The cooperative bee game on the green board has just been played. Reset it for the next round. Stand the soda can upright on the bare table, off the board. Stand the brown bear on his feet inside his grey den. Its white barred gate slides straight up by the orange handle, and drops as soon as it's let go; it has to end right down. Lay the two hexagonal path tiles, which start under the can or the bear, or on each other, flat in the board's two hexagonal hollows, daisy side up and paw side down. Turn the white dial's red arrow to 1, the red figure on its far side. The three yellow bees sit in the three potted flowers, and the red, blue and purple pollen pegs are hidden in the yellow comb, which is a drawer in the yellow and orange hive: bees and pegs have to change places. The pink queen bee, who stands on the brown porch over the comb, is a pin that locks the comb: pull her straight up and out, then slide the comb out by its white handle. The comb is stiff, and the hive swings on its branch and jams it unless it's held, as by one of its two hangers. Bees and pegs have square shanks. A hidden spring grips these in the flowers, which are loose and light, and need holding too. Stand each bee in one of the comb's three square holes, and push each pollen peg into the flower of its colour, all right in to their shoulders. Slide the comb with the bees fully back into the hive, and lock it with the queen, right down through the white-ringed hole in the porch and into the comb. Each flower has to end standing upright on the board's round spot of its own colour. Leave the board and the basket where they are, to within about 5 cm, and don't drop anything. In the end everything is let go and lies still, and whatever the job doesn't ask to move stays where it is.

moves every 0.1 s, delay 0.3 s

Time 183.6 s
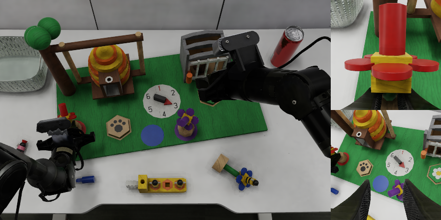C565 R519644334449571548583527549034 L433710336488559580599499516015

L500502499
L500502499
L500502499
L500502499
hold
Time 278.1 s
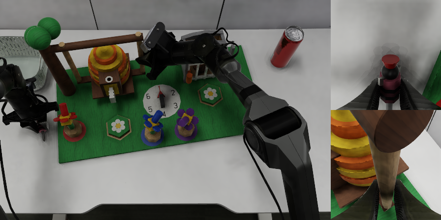C565 R481691378425558530537500593015 L410717337508598480596499529019

L475424495520492514490
L476421489525494516490
L478421485528497517490
L485423484533503519490
L491424484537509520490
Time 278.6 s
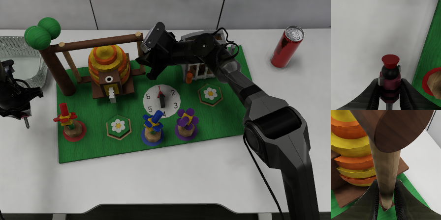C565 R481691378425558530537500593015 L404690337496600503593503537019

L502432488539516520490
L511439492539521521490
L524450501538527520490
L534456507537530519490
L548464516536533515490
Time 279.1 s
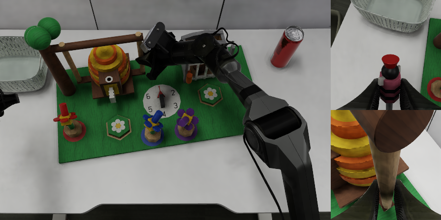C565 R481691378425558530537500593015 L403662329478582552596508527019

L558468521536534512490
L567475527533533506490
L573480531530531500490
L572490535524525493490
L570501538518521489490
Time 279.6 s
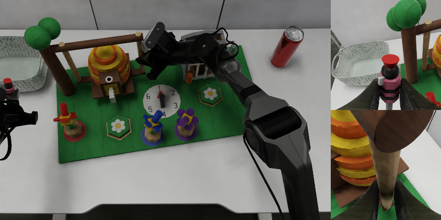C565 R481691378425558530537500593015 L422653334500545589597523489019

L561514541512515487490
L555524542507510484490
L546531540504505484490
L540533539503502484490
L528525530503500487490
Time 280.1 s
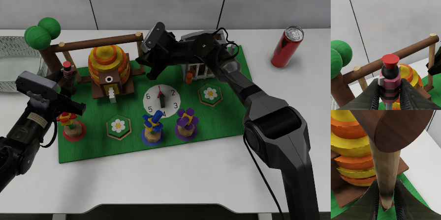C565 R481691378425558530537500593015 L450660349531526591592514464019

L519516522503499490490
L510502513503499493490
L506493508503499496490
L504489505504500497490
L504489504504500497490
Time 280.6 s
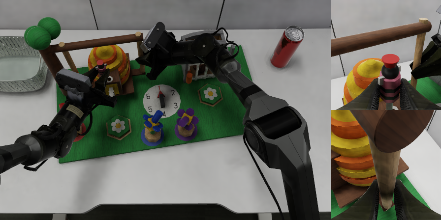C565 R481691378425558530537500593015 L461676359535524590593500464019

L503489504504500498490
L503489503503500498490
L502491503503500498490
L502494502
L501496501
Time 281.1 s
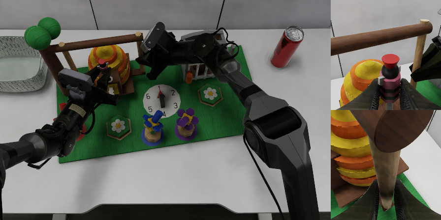C565 R481691378425558530537500593015 L461675360535522591593499464019

L501498500
hold
hold
L499502500
L499504499
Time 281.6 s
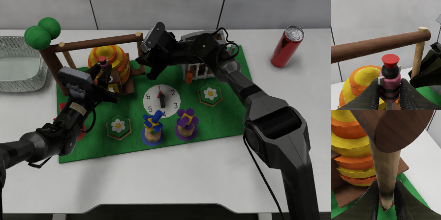C565 R481691378425558530537500593015 L462673360535520591593499464020

L499509499
L499514498
L499515497
L498514497
L498510497
L499508497
L499507497
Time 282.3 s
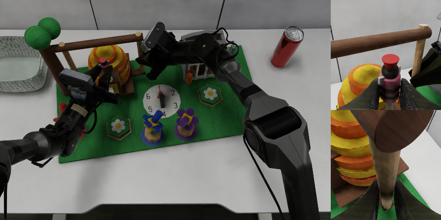C565 R481691378425558530537500593015 L462675361535518592593499464020

L499506497
L499506497
L498506497
L499505497
L499504498
L499502499
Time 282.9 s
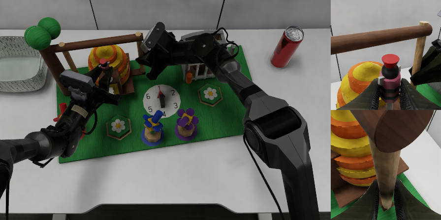C565 R481691378425558530537500593015 L462676360535519592593499464020

hold
hold
hold
L500501500
L500502500
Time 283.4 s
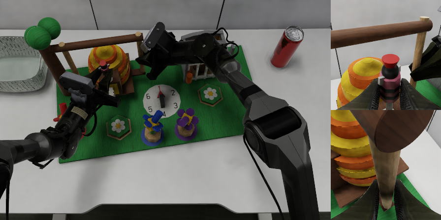C565 R481691378425558530537500593015 L462677360535520591593499464020

L500504500
L500507499
L500506499
L500506500
L500506500
L500508499
L499507499
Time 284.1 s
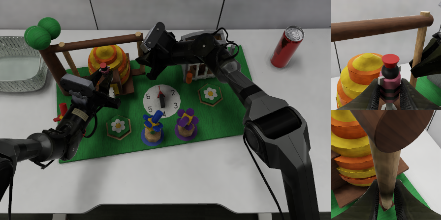C565 R481691378425558530537500593015 L461680360535520591593499464020

L499508499
L500510499
L500512499
L500510499
L499510499
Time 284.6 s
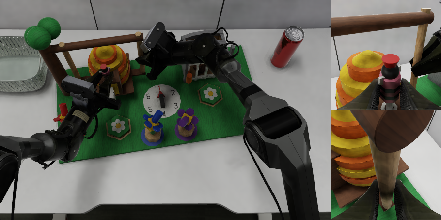C565 R481691378425558530537500593015 L462681360535518592593499464020

L499511499
L500513499
L500511499
L500511499
L500512499
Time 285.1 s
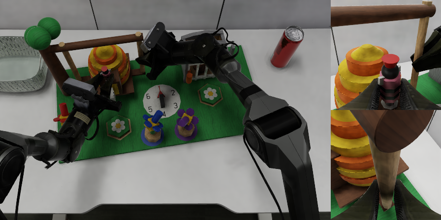C565 R481691378425558530537500593015 L462684360535518592593499464020

L500512499
L499512499
L499511499
L500511499497500501490
L500511499496501501490
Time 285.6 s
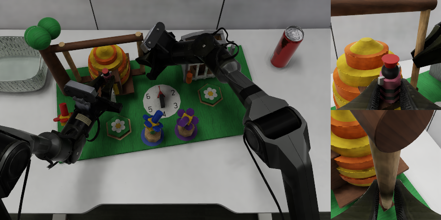C565 R481691378425558530537500593015 L462686360535517592593499464020

L500511499496500501490
L500511499496500501490
L500511499496500501490
L500511499496500501490
L500510499496500501490
L500510499496500501490
L500508499496500501490
L500506499496500501490
L500503499497500501490
L499501499497500501490
L499501499497500501519
L500501499498500501519
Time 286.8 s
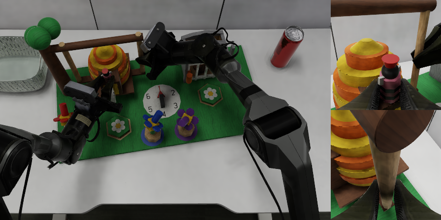C565 R481691378425558530537500593015 L462686360535516592593499464020

L500501499498500500515
L497501500
L497501500
L496501500
L497501500
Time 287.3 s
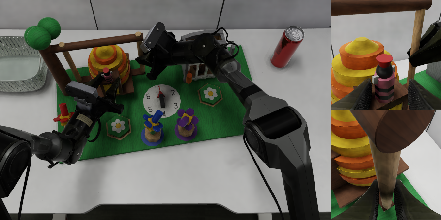C565 R481691378425558530537500593015 L463686360537518591593499462037

L497501500
L497500500
L496499496
L495498493
L493495485
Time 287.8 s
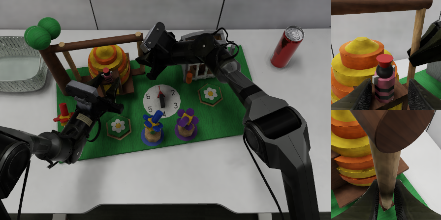C565 R481691378425558530537500593015 L463686360537519591593499463037

L493492479
L494487476
L495483476504501500500
L497479482506502499500
L499477488507502499500
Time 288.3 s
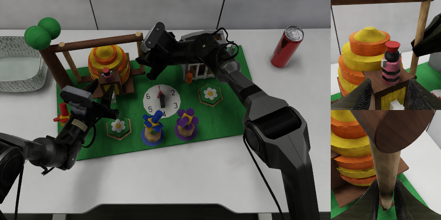C565 R481691378425558530537500593015 L458688353534525590594498465037

L503478495508502499500
L505479499508502498500
L506481501508502499500
L506481501508502499500
L506481501508502499500
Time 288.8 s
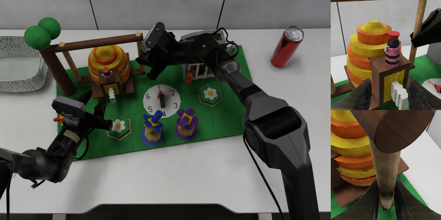C565 R481691378425558530537500593015 L456687348534527590594498465037

L506481501508502499500
L505484501507502499500
L504489501505501499500
L503494500
L502497500
hold
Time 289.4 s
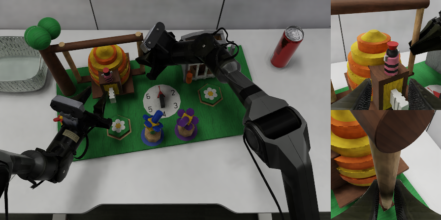C565 R481691378425558530537500593015 L456683348535521591594498465037

hold
hold
R500500501500500500526 L506504493497503503500
R500500500500500500526 L511508486495507507500
R500500500500500500519 L519520469489513514500
L526531454485519519500
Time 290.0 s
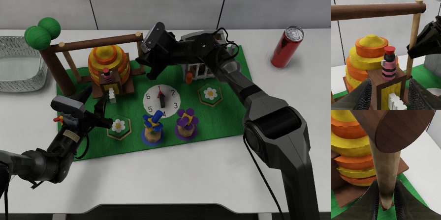C565 R481691378425558530537500593021 L457682348536520591593499464037

R504498500 L528539441482523522500
R507495499 L527544435482524522500
R515489495 L528544442483522516500
R521484493 L531542452484520511500
R521474489498505501500 L536531480488515501500
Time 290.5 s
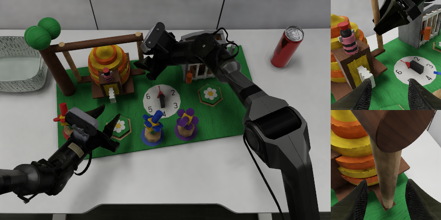C565 R481691378425559530537501593040 L467691330550544575580511441037

R518465485494510502500 L538525503490511494500
R511457476486519505500 L532513518494506491500
R506454469480526506500 L524503523498503490500
R504464463475532505492 L511501517499501494500
R504475460472535504492 L504502509499500497500
